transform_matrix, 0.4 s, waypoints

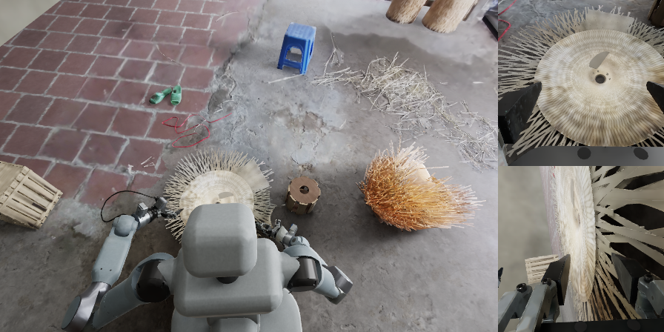R 368 -119 77, 55 78 -31, -18 -25 -95, 45. L 430 291 297, 59 -59 -56, -71 -71 0, 101. Camera -136 -48 1554, 52 -3 -85, -5 -100 1
right matrix: 0.818 -0.176 0.547 0.368 -0.575 -0.253 0.778 -0.119 0.001 -0.951 -0.308 0.077; gripper: 0.045
left matrix: 0.392 -0.708 0.587 0.430 -0.395 -0.706 -0.588 0.291 0.831 -0.001 -0.556 0.297; gripper: 0.101

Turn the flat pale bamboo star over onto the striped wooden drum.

right matrix: 0.819 -0.175 0.546 0.374 -0.574 -0.256 0.778 -0.110 0.004 -0.951 -0.310 0.056; gripper: 0.046
left matrix: 0.392 -0.708 0.587 0.430 -0.395 -0.706 -0.588 0.291 0.831 -0.001 -0.557 0.298
